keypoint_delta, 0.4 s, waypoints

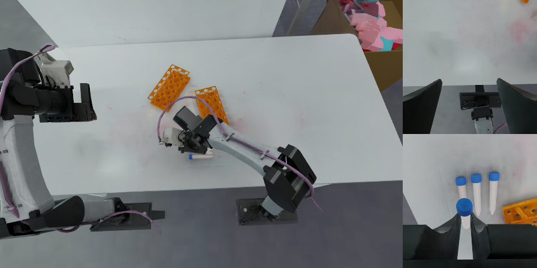R -32 763 232, -33 94 3, 5 -1 100, 14. L -376 538 272, -2 88 48, 100 2 2, 87. Camera 852, -2 93 36, 100 2 0

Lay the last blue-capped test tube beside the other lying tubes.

R465517479558514513556513486 L500500500500499500500499500
